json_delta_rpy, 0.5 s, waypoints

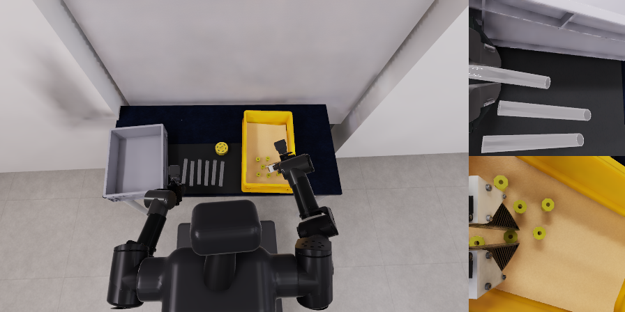R 539 -260 34, 35 14 -93, 37 -93 0, 22. L 437 274 18, 48 22 -85, 12 -98 -18, 21. Camera 21 -29 1385, 39 -1 -92, -1 -100 1

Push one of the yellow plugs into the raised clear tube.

{"right": {"position": {"x": -1.7, "y": 0.1, "z": 8.7}, "grip": 0.11}, "left": {"position": {"x": -0.7, "y": -0.5, "z": 8.7}, "grip": 0.08}}
